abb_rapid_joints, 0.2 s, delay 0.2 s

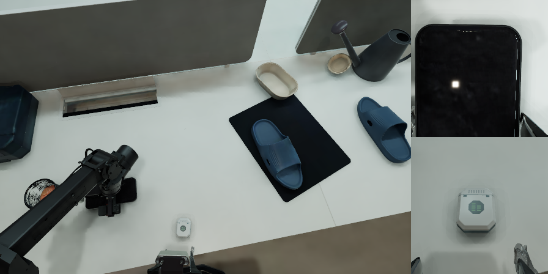R joints 80 98 47 -39 56 90, 184 -76 52, 80 -14 -58, -17 -99 1, 65. L joints -31 136 113 -77 -19 -125, 386 141 16, -3 38 -92, 100 5 -1, 86. Camera 209 -153 761, 41 -6 -91, -13 -99 0
T_ROB_R: MoveAbsJ [80.5,97.5,46.8,-39.2,55.8,89.5], vmax, fine, tool0;
T_ROB_R: g_MoveTo 65.2;
T_ROB_L: MoveAbsJ [-30.7,136.1,112.7,-77.3,-19.2,-124.7], vmax, fine, tool0;
T_ROB_L: g_MoveTo 86.0;

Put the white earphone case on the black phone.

T_ROB_R: MoveAbsJ [78.8,97.4,45.3,-35.3,55.8,86.3], vmax, fine, tool0;
T_ROB_R: g_MoveTo 64.6;
T_ROB_L: MoveAbsJ [-30.9,136.5,114.4,-78.4,-18.9,-125.0], vmax, fine, tool0;
T_ROB_L: g_MoveTo 87.8;
